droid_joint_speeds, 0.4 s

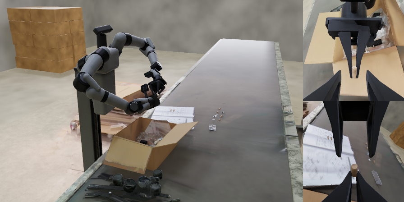R joints -30 70 -56 -113 16 -39 -25, 371 -55 226, 18 97 -18, 86 -6 51, 6. L joints -56 65 -75 -129 17 -2 -18, 355 -32 259, 22 -85 -48, -86 7 -50, 35. Camera 903 -1660 839, -32 89 -34, 94 34 0

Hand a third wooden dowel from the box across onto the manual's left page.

[0.00, 0.00, 0.00, 0.00, 0.00, 0.00, 0.00, 1.00, 0.02, -0.08, 0.00, 0.03, -0.02, 0.06, 0.03, 0.75]
